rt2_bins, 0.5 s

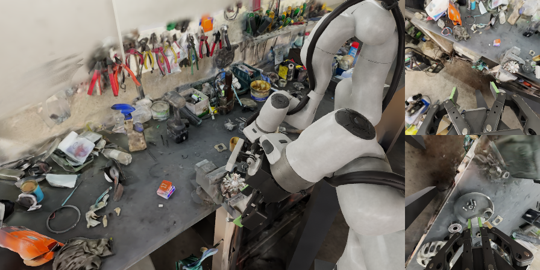R 376 -181 69, 25 -11 -96, 96 13 23, 20. L 346 356 397, 48 -2 -88, -2 -100 2, 88. Camera 324 808 997, 20 -74 -64, -96 -27 1

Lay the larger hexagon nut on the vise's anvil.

0 123 133 124 123 123 136 196 128 128 128 128 128 128 0
